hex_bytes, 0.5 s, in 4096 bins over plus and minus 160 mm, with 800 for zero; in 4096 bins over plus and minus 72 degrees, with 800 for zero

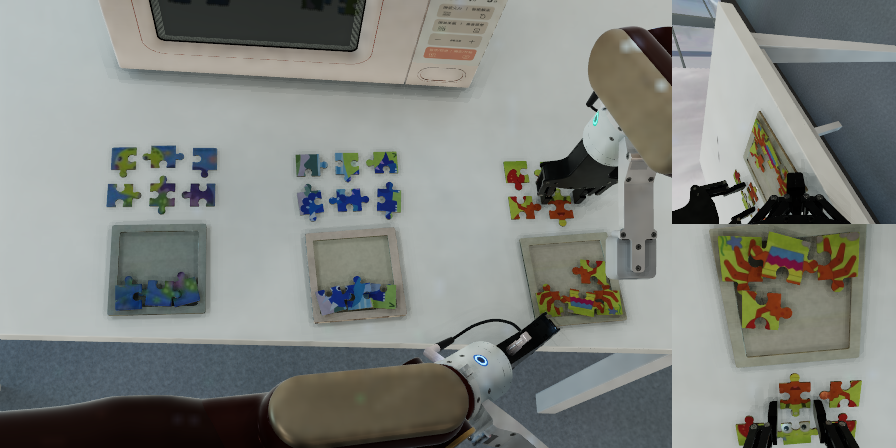R 345 875 385, 0 100 1, -100 0 -5, 35. L 312 878 217, 68 58 44, -45 81 -38, 0. Camera 892, 7 93 36, 100 -8 0

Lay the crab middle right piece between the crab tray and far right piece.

8157FA7707FD801800824800800800800800800FFF
